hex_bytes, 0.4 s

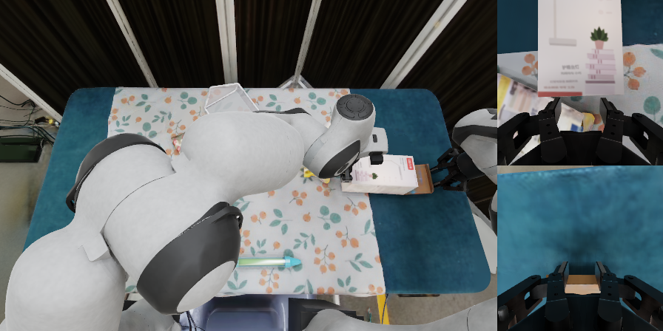R 597 794 279, -17 98 2, -6 1 -100, 36. L 293 755 295, 26 97 -2, -6 0 -100, 50. Camera 834, 1 93 37, 100 -1 0

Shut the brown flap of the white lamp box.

8C07F87E880080080094A8068058008008008006A9
